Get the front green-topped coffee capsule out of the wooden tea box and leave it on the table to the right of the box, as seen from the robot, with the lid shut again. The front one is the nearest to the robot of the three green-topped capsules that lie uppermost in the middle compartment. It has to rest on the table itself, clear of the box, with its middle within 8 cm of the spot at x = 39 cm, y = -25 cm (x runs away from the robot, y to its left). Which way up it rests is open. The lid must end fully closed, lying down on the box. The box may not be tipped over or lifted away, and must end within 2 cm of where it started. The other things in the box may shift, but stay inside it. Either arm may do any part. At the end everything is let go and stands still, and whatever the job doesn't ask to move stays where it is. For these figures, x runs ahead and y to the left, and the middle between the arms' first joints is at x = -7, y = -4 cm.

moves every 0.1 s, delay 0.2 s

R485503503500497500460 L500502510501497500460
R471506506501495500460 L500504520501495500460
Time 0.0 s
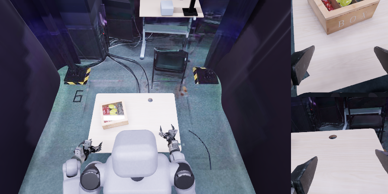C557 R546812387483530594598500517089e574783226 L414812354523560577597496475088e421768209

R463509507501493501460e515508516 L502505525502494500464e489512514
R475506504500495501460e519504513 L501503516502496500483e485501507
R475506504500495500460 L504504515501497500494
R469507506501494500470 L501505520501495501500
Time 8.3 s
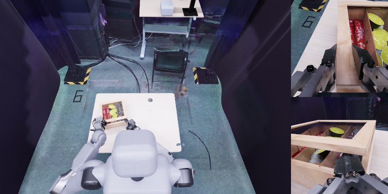C557 R458829409439524576578500563002e573802293 L411824408480558579597500525024e384783267

L500499500500500499513
L500501500500500500511
L499503499
L499503499
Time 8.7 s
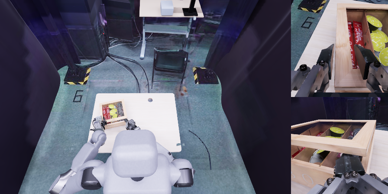C557 R458829409439524575578500563002e573802293 L411823408480557580597499525033e384782267

L498502499
L499502499
L501493494498508502500
L503485490496516503500
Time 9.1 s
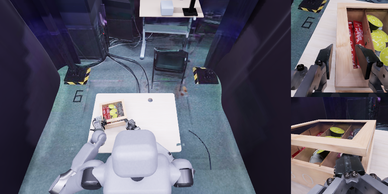C557 R458829409439524575578500563002e573802293 L411824408480557580597499525035e382781267

L503481480497517504500
L506484470498515503500e460437488
Re505497507 L509489468498512502500e466437491
Re506497508 L510493468497515504533
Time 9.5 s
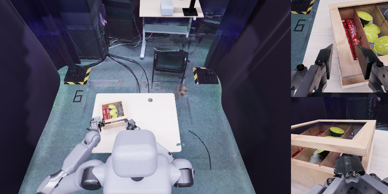C557 R458829409439524575578500563002e573802293 L412819402494560580600503505035e372767264

L515498465496518504533
L507500478498511503524
R499487502 L509503488497511502508
R499474504 L513503493497516503500
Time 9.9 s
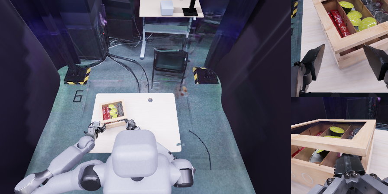C557 R458830409439525575578500563002e574802294 L416816391507563578599508485063e360741262

R498461509 L510502499498516504500
R498459513 L508505502497513504500
R497460515e502496520 L507504504498512504500
R498473510e503496516 L503501504499507502500
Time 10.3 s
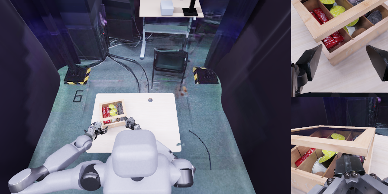C557 R457821411439526575578500563002e575801297 L422817388520566572593510464067e358730266

R497475511 L504503505498507502500
R496475514 L509505507498511502500
R495465520 L510504512499512502500
R496474514 L504502509499506501500
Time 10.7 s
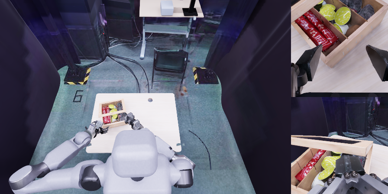C557 R457811415439526575578500563002e574800302 L425819389528570566586512451067e358732270

R496478515e501492523 L505503511499507501500
R494478520e500489530 L510506512498512502500
R495473524 L509506516498511502500
R495475526 L509507521498513503500
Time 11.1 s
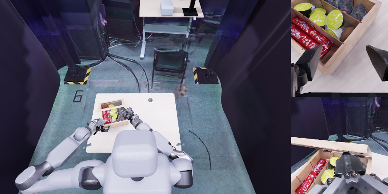C557 R455801422439525575578501563002e572799310 L428821393535572560578513438067e359742272

R494477528 L512510525497517503500e511526537
R495482524e500485530 L511511529497518503500e513523545
R497488516e506484526 L508510530498517504500
R499496508 L504506520499509502500
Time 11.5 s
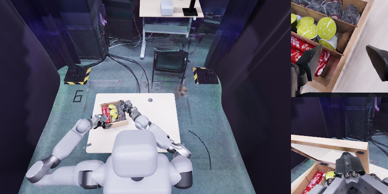C557 R452791432439524575578500563002e569795320 L433825400545576547561513422067e363753283

R500500503 L502505518498508502500
R500502500 L503509515497511503500
R500503500e510490510 L504506518499510502500
R501503500e512488512 L501505512499506501500
